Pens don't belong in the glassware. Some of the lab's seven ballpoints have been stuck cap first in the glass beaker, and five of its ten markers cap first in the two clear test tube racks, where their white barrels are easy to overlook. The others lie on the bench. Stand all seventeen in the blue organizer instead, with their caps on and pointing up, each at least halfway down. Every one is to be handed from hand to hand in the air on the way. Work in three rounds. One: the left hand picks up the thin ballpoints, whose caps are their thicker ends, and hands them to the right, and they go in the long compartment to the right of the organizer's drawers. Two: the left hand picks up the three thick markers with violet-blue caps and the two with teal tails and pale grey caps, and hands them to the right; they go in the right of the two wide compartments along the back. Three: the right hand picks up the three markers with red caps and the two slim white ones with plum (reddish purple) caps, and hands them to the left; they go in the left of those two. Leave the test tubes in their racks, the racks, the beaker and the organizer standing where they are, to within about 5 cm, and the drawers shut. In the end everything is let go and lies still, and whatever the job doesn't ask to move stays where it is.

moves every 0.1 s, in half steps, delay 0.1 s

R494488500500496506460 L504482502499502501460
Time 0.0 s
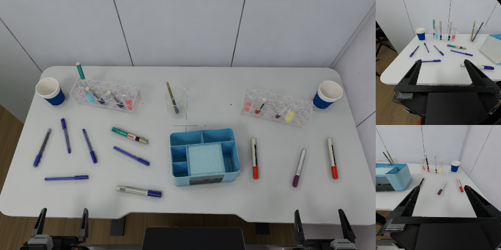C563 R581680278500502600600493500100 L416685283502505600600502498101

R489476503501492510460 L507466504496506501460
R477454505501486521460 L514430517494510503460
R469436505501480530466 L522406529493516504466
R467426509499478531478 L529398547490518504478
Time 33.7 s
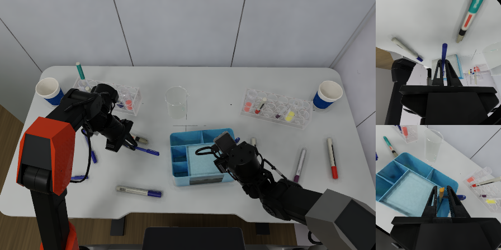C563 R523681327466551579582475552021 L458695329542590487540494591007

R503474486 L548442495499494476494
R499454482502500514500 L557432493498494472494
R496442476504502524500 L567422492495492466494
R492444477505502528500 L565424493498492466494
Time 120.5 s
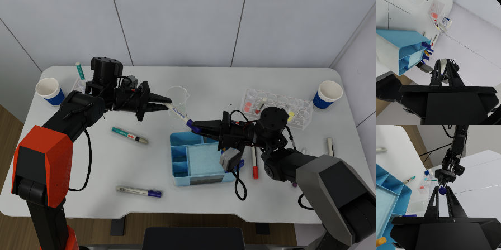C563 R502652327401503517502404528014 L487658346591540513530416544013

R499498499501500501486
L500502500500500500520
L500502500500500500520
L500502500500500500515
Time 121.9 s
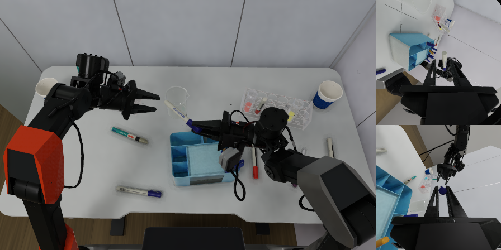C563 R502652327402503519503405532014 L477657346588545514537415537031

R509462492477518499490 L438516540523498525500
R506464489487512501490 L454510533515496516500
R510466485489512503490 L453510534517496517507
R516476485476518501490 L441514537523498525507
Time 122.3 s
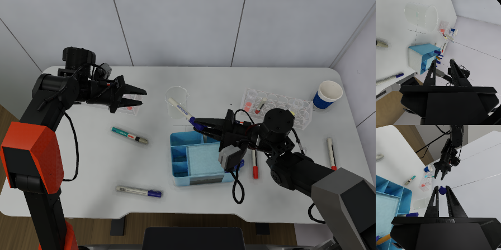C563 R503646326405506529507410543014 L468659351582554521548416527033

R513480485484512501490 L454508530517498517500
R513478482487512501490 L450510534515496519500
R516490485477520499490 L441514540523498525500
R510490485484512501490 L454510530517498517500
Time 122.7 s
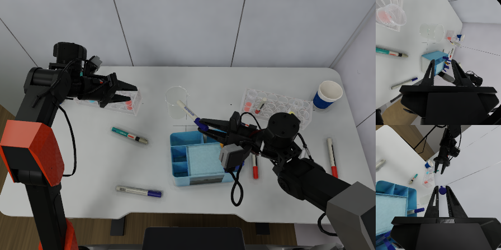C563 R506645324409512540513418555014 L459662357573562529560422515038

R510488482486512502490 L450510529515496516500
R514498486476520501490 L441514537523498525500
R510496485484512498490 L453510529517498517500
R509492483487512501490 L450510531517498517500
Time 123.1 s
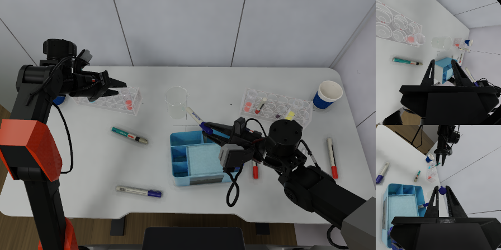C563 R509644321414518548521426564014 L450664363564567538571429505038

R513500488477520502490 L441514537523498525500
R507500487484510501490 L453510529517496517500
R507498487486510500490 L450512526515496516500
R513504490477520499490 L440514533523500525500
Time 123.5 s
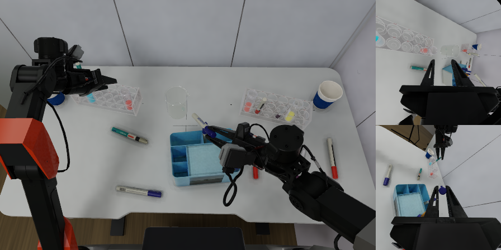C563 R511645319420524554528435571014 L441666369555569547579439497038

R509500489484512501490 L450510526515498519500
R507496490486512502490 L448510524515496519500
R513506493476520501490 L441512534523498525500
R509502492483512500490 L453514523515498516500
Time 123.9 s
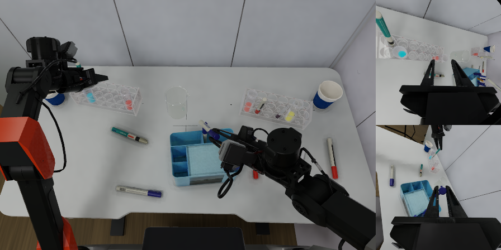C563 R514647318427533560538446575014 L432668375545569556587453488038

R509498495484512501490 L448512524515496516500
R516504499479518501490 L440512533522498526500
R510502499486512500490 L451510521515498519500
R508500509484512501490 L450512523515498516500
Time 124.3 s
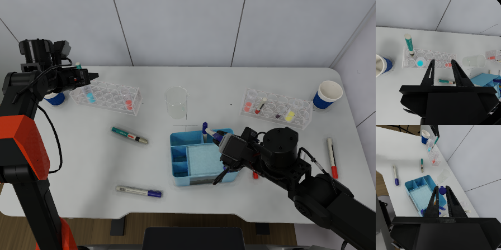C563 R516648317434541562546457577014 L423671381535567565593467483038

R511504520476518501490 L440512533523498525500
R508502520483514500490 L449510521517496517500
R501498527486514500490 L456512517511496514500
R496496531483514500490 L454508522515498519500
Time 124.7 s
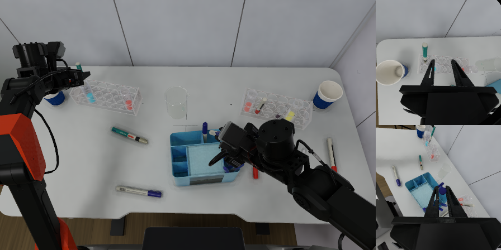C563 R518649320440549563554467577014 L415673386527562573596481480038

R494494534486514500490 L454508522515498516500
R495498527489510500490 L463510513510498510500
R495504521487510501490 L470508512508498509500
R498508521486512500490 L474508511507498510500
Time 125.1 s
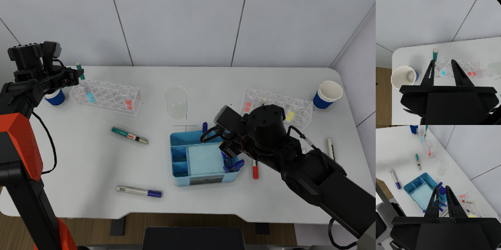C563 R517649325445555563561475575014 L408674390522557579597492479038

R498510518487510498490 L477508508505498509500
R498510516489508500490 L479506507504498507500
R500506514492508500490 L479506507503498506500
R500508511492508500490 L483504502
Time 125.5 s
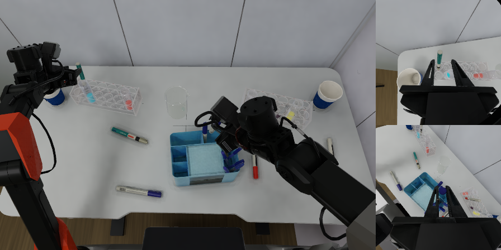C563 R516651327449560561565481573014 L406674391519555581598498478038

R498510510490510501490 L487504501
R500512508490508501490 L492502500
R500506506494504500490 L492500500
L492502500
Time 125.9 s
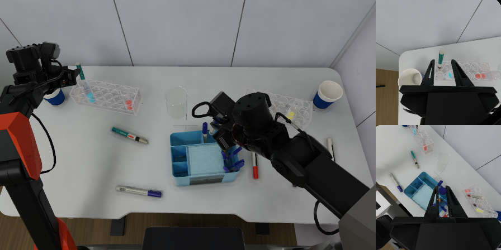C563 R516653329452564560570486570014 L405675392519555582598499479038

L492500500
L492500500
L494500500
hold
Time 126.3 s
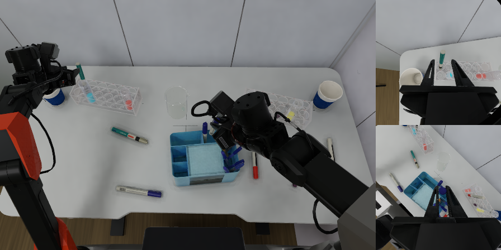C563 R516653330453565560570487570014 L404675392518555582598499479038

hold
hold
R500510500 L503506506
R500520500 L504510513
R503546500 L511518526
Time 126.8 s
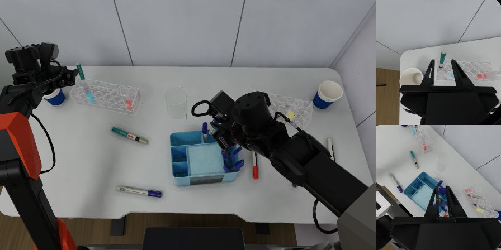C563 R516654330453564560570487570014 L404676392517555582598499480038

R501564501 L513522534501502501500
R503576503 L516524534
R503578503 L516522532
R503574503 L511512523
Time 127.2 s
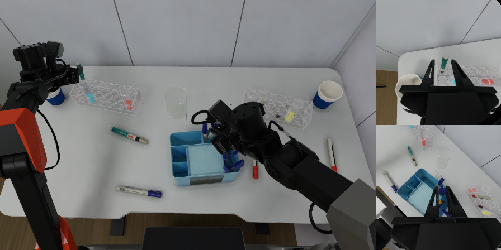C563 R516664331452564561571487569014 L404680398517555582598500479038

R503574503 L510506516
R500562503 L508500509501502501462
R501554501 L510498504501502501462
R500536500 L510498502500500500477
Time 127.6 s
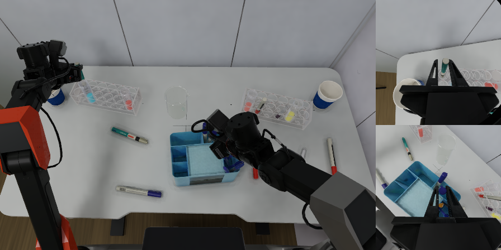C563 R516677332453564561571487569014 L405681400517555582598501479018

R501526499 L508498500500500500488
R500512500 L508498500500502500488
R501506499 L507498502501502499488
R500502500500498497514 L506482500506502497490
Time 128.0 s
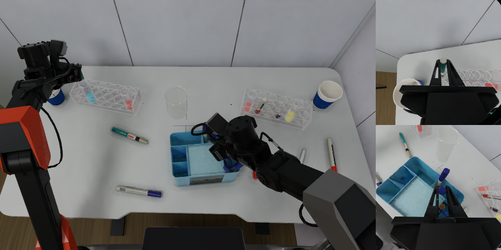C563 R516681332453565560571487569014 L405681400516555582598501480013

R499502499500498497512 L504466499511500497490
R499502499500498500509 L500442492520500495490
L498422486524500494490
L494418476526500492490
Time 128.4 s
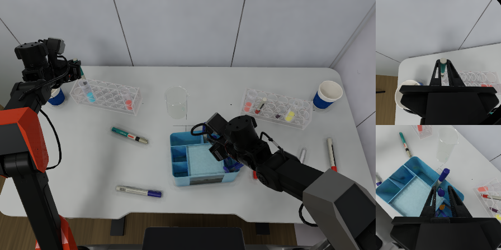C563 R516681332453565560571487569025 L406676401518549586598501479013

L487422471526500492490
L485436470520498495490
R503494497 L488436481511498497490
R504484493 L493430490
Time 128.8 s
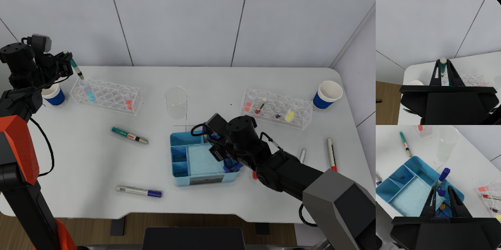C563 R516681332453565560570487570025 L405661396520533592598500479013

R506478492 L494418497501500499490
R504476496 L494436497
R504468490513492502500 L513446479492502488490
R505458485523484501500 L529456458474504478490
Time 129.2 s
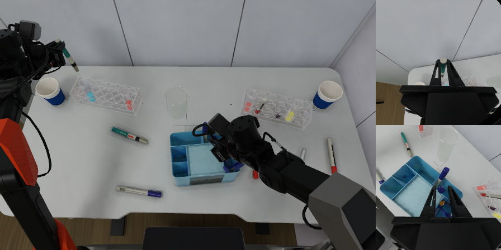C563 R517678331453565560569485571025 L406649394521534592598498478013

R505458482528482501500 L539458449474506478490
R503468486528480501500 L545468446479506478490
R502486490517486500500 L538490461483506485490
R500488492517488500510 L538500461482506487490
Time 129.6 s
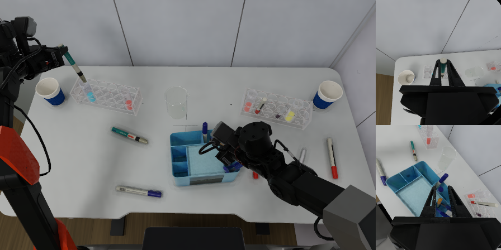C563 R518671328444554563559472575025 L413644384530546584595479478013

R496482490523482501510 L544502450476506481490
R499486490517486500506 L536502460482504484490
R500486492518488502500 L538496458485504484490
R497482489523482501500 L545504449478506480490
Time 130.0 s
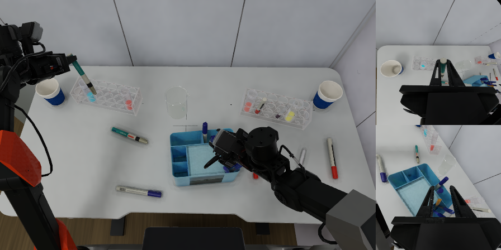C563 R517669326438546564551462577034 L420645376538554576592466479013

R499488490517486500500 L535508458481506485490
R500486492518488502500 L538508461481506485490
R496482490523484501500 L546510453476506481490
R499486490517488500500 L541504461481504485490
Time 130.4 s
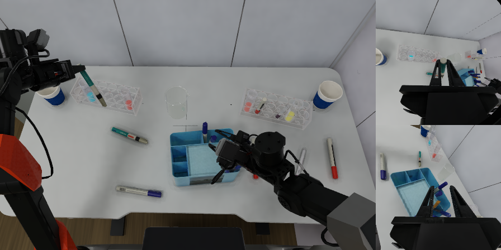C563 R516666324430537562542451576034 L428647368547559565586452482013

R497486491520486500500 L543504461481504485490
R495484489524482499500 L552508459476506481490
R497490491517488500500 L545508466482506484490
R497488491517486500500 L546510467482506484490
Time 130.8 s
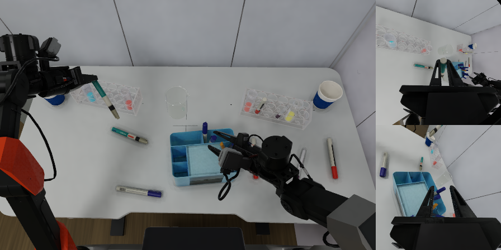C563 R515664322424528558533440573034 L437649360556562555579440487013

R495484489523482501500 L556510463475506480490
R499488493517488500500 L546508470481506485490
R497492491517488500500 L549510473481506485490
R493488490523482501500 L557512467474504481490
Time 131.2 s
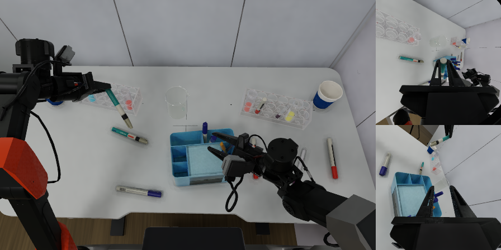C563 R514661320418520553526430567034 L446651354565562544571430494013

R496494493516486499500 L549510473481506485490
R497494494516488499500 L550510474482506484490
R493486490523484501500 L560510473476506481490
R494490494517488500500 L549510476481506485490
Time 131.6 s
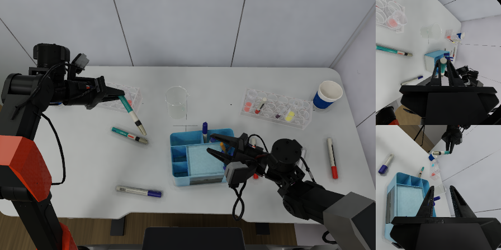C563 R512658318412513545518421558034 L457653349573560532562422504013

R496492493517486500500 L551510479481506485490
R493488490524482499500 L560514476475506480490
R494492494516488499500 L551512479482506484490
R494492494516488499500 L553514480481506485490
